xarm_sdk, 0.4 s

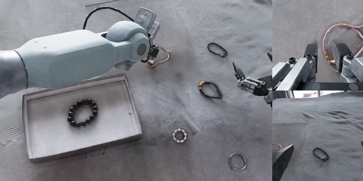R 542 -334 143, 93 26 -27, 27 -96 1, 101. L 638 -67 26, 45 -23 -87, -45 -89 0, 21. Camera 152 -1 862, 38 -3 -92, -2 -100 2
right.set_servo_cartesian([542.3, -333.6, 143.3, 178.1, -74.6, 17.5])
right.set_gripper_position(850)
left.set_servo_cartesian([637.8, -67.5, 26.2, 180.0, -30.0, -27.0])
left.set_gripper_position(176)

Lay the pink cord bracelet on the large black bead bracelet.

left.set_servo_cartesian([637.1, -68.1, 20.3, 180.1, -29.8, -27.0])
left.set_gripper_position(168)
